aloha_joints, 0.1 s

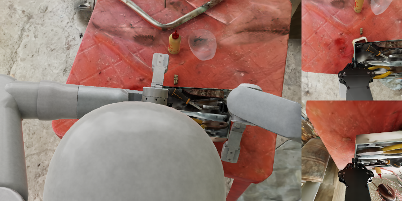R joints 95 50 -120 -110 -34 -13 58, 427 -206 96, 33 -4 -94, 9 100 -1, 3. L joints -74 19 97 -101 -138 3 79, 418 13 94, 41 0 -91, 2 -100 0, 3. Camera -18 -25 1108, 41 5 -91, 13 -99 0
[-1.288, 0.337, 1.691, -1.768, -2.410, 0.051, 1.385, 0.04, 1.667, 0.867, -2.097, -1.918, -0.594, -0.224, 1.009, 0.04]

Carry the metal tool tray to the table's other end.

[-1.305, 0.260, 1.698, -1.719, -2.424, 0.040, 1.390, 0.00, 1.694, 0.962, -2.117, -1.959, -0.636, -0.251, 0.993, 0.00]
